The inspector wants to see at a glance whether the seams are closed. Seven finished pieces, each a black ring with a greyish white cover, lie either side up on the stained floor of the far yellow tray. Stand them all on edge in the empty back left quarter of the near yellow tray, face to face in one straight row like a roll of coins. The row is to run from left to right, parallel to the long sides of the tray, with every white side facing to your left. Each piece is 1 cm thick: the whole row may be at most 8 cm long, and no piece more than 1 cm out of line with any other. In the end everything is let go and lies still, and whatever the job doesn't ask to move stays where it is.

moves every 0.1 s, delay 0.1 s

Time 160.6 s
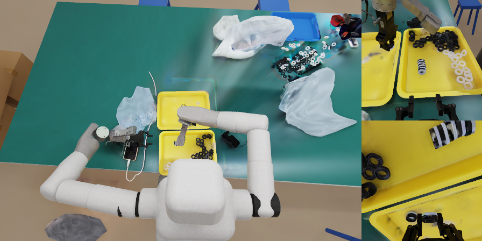C569 R513791357507599512409501541026e577697320 L460777328587550502503500400039e386703262

R501493483480524513500e518501498
R501495482480524515500e523500497
R504496484483524516500
R503498484484524517500
R502502480484524519500
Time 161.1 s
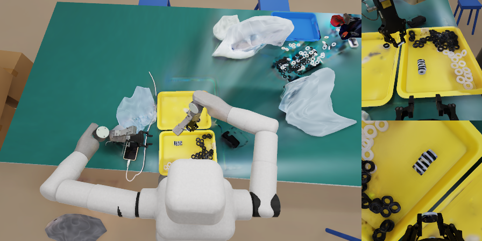C569 R512788347477595480434500575026e589702316 L460777328587550502503500400039e386703262

R501504479485524520500
R503506479487524521500e548523473
R502507480489524522500e547525468
R503509481491523522500
R502511480492523524500
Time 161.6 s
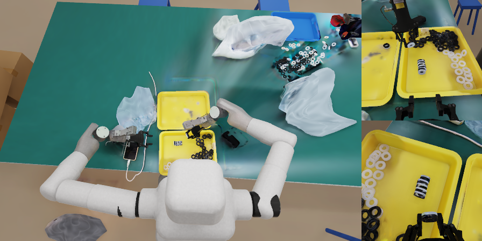C569 R510790338435573480470499595026e610713304 L460777328587550502503500400039e386703262

R501516481494521522500
R501519481495519519500
R498521484497512512500
R497524488498506505500
R497515495
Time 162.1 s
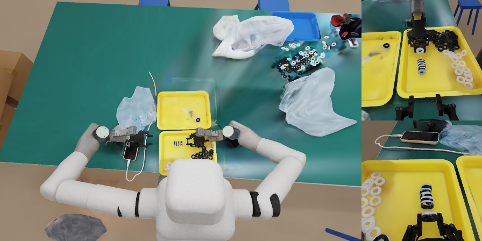C569 R509799330414551497497500600026e620724290 L460777328587550502503500400039e386703262

R497505497
hold
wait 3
R495503501
R490507501500500501500
R489508500
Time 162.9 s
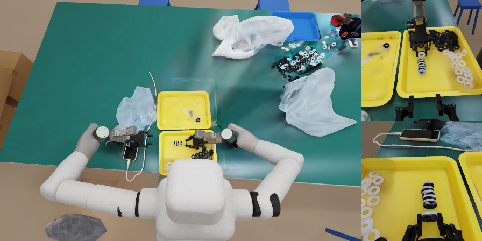C569 R506800330414550497497500600026e618727290 L460777328587550502503500400039e386703262

R490506499
R493504499
R495503499
R497503499
R498502500
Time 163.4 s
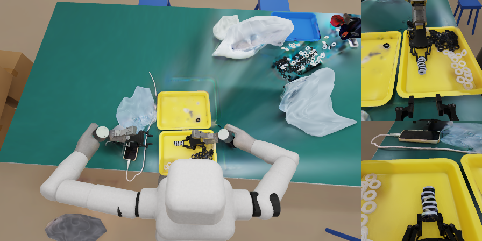C569 R503802330413550497497500600026e615729291 L460777328587550502503500400039e386703262

R500502500500500500515
R501501500500500500515
R501501499500500500511
hold
hold
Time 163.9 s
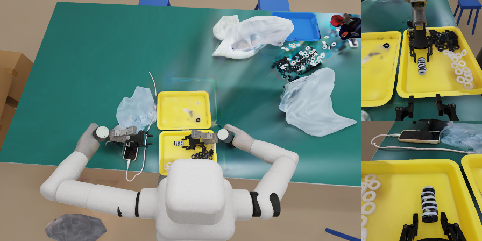C569 R503802330413550497497500600040e616728291 L460777328587550502503500400039e386703262

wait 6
R505492501
R509482502
R515470510500498497500
R518462518501497494500
R517464526504492486500
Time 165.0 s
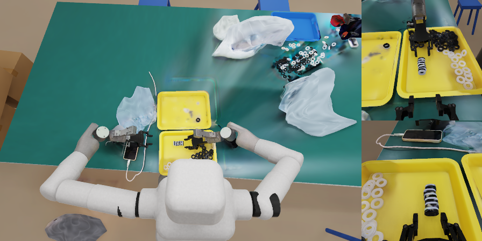C569 R509795331416555494494502600040e617722293 L460777328587550502503500400039e386703262

R516471527505487478500
R511474530507483474500
R509477531509482473500
R507480533511482474500e461468537
R507483532512481473500e457468534
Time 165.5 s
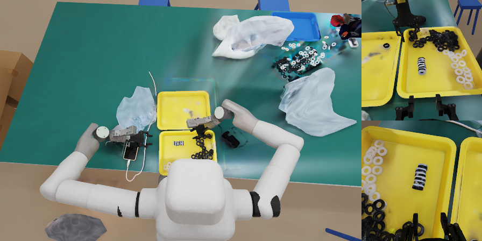C569 R519787343454587483468502595040e608707307 L460777328587550502503500400039e386703262

R506488531513482474500
R504490531515481474500
R505494529516481475500
R503496528517481476500
R503500525519482477500e454468510
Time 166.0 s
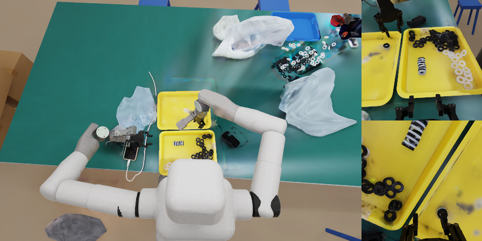C569 R525786359506600504438501578040e586693318 L460777328587550502503500400039e386703262

R502501523520482478500e454470506
R503503521521482479500
R501506518520483481500
R499513510513487488500
R497517506508492494500
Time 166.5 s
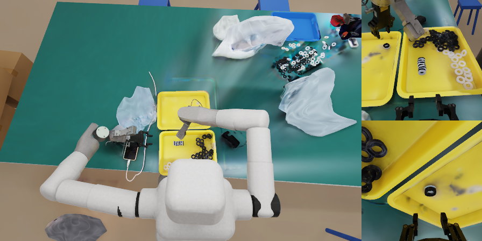C569 R528789368529588537421500561040e571687320 L460777328587550502503500400039e386703262

R498512503503497497500
R497505498
R496499499
R497499499
R497499499
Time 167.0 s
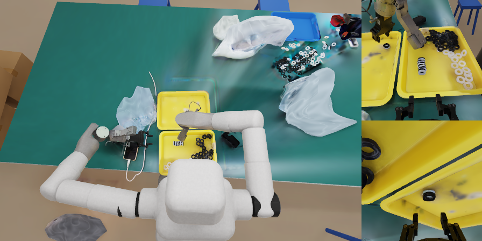C569 R528792369530586540419501559040e567689320 L460777328587550502503500400039e386703262

R497499499
R498499499
R498499500
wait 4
R500509499
R499518498
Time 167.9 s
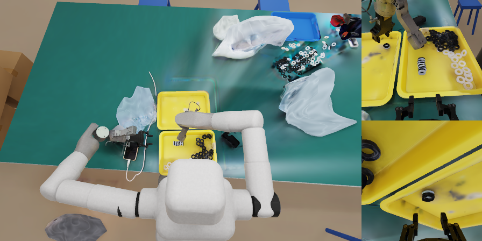C569 R527793369530587540419501559040e567690320 L460777328587550502503500400039e386703262

R500523497
R501522498
R501517499500500500494e503519500
R501513499500500500494e505517500
R501510497499501501493
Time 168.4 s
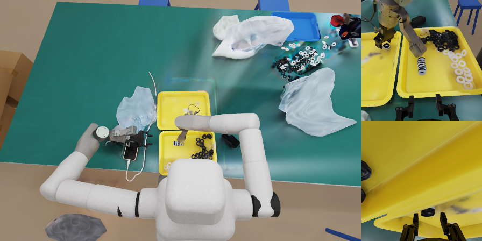C569 R527801369530586541419501558035e566696320 L460777328587550502503500400039e386703262

R502506499
R502503500500501500483
R501502501500500500485
R501501500500500500490
R501501500500500500494
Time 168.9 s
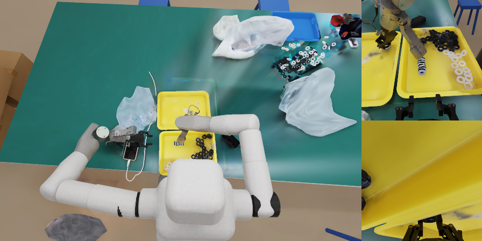C569 R527802369530587540419501559023e567697320 L460777328587550502503500400039e386703262

R501501500500500500494
R501501500500500500494
R500492499499501501504
R500482497
R498474492493505506500
R496472488487510511500
R496475487484514516500
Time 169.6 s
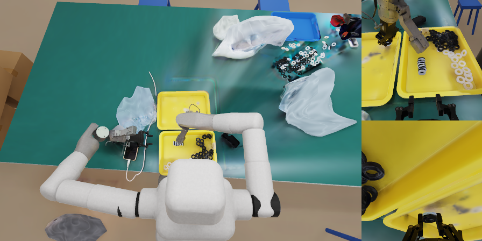C569 R525794363523594524425501566023e574694320 L460777328587550502503500400039e386703262

R495481485482516519500
R496487481482517521500
R496490479483518521500e536503493
R494494475483518523500e540507490
R494495476485517524500
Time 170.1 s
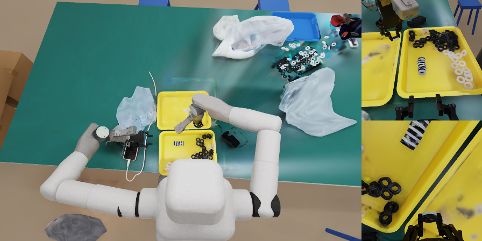C569 R521788353491599494445500584023e590696317 L460777328587550502503500400039e386703262

R494499475487517525500
R494503473487517525500
R494506472488517526500
R494508473490517527500
R494511473491517528500
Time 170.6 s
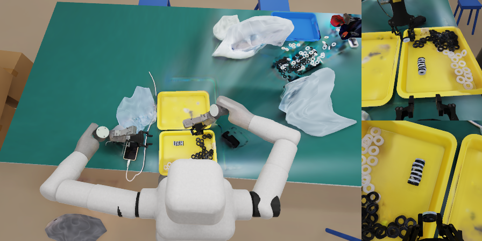C569 R516788341444581485472499596023e610707306 L460777328587550502503500400039e386703262

R494513474492517528500
R495518476494515524500
R494521477496513521500
R492522482497508513500
R493524486497504505500e496522489
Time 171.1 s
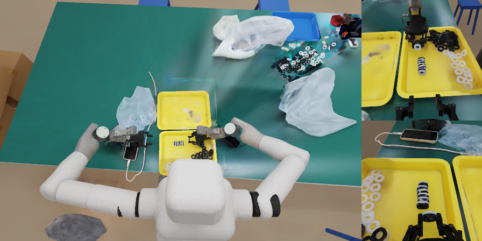C569 R512795331414552497496500600024e621720291 L460777328587550502503500400039e386703262

R495514494e496514495
R496505497
hold
R498499500
hold
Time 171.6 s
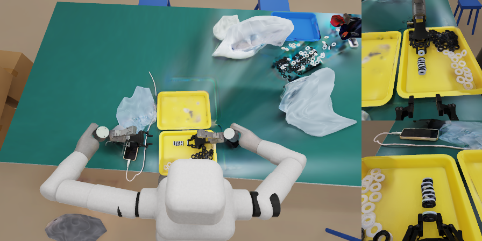C569 R510799330414551497497501600024e620725289 L460777328587550502503500400039e386703262

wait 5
R496503500
R492506500500500501500
R490507499
R491507499
R493505499
R495504499
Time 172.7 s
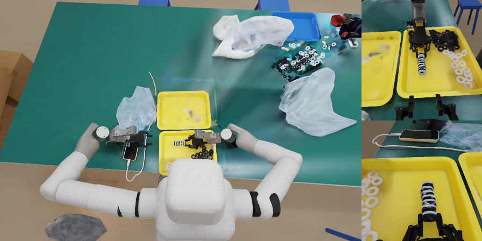C569 R506801330413549497497500600024e618727290 L460777328587550502503500400039e386703262

R497503499
R499503499
R500502499500500500517
R501502499500501500517
R501502499500500500513
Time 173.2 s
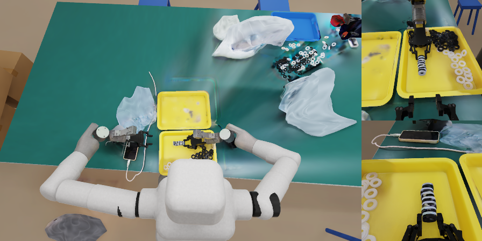C569 R505801330413549498497500600038e617728291 L460777328587550502503500400039e386703262

R501502498
R501501499
hold
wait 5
R504493500
R507486500
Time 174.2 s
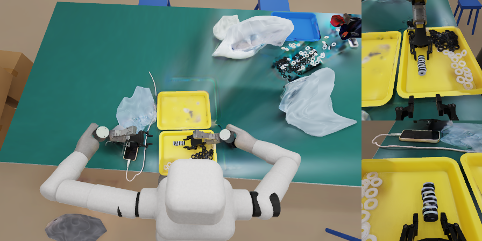C569 R505801329413549497497500600040e618727290 L460777328587550502503500400039e386703262

R513477502
R517470503
R521469504
R522470504
R520477504
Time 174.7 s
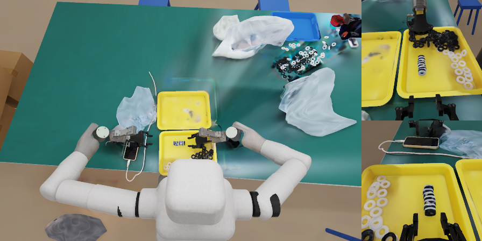C569 R514789329413549497497501600040e625720287 L460777328587550502503500400039e386703262

R516482503
R509491502
R503496502
R500498501
R500498501
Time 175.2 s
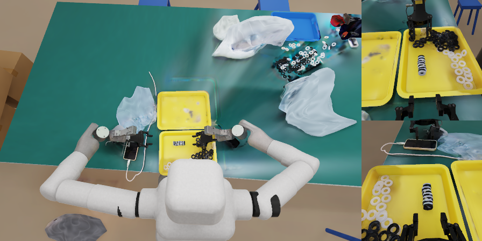C569 R518784330413549497497500600040e628717284 L460777328587550502503500400039e386703262

R500498501
hold
hold
hold
hold
hold
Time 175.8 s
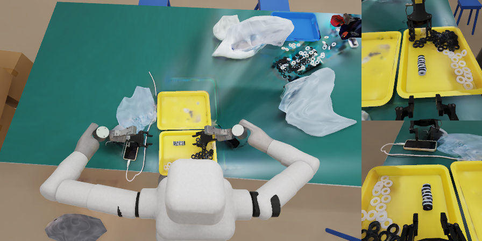C569 R518784330413549497497500600040e628717284 L460777328587550502503500400039e386703262

hold
hold
hold
hold
hold
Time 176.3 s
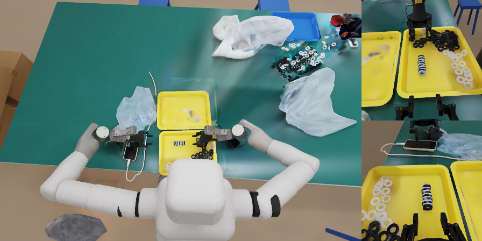C569 R518784330413549497497500600040e628717284 L460777328587550502503500400039e386703262

hold
hold
hold
hold
hold
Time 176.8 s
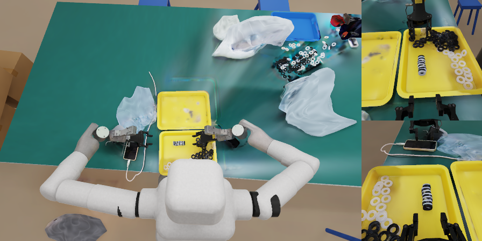C569 R518784330413549497497500600040e628717284 L460777328587550502503500400039e386703262

done
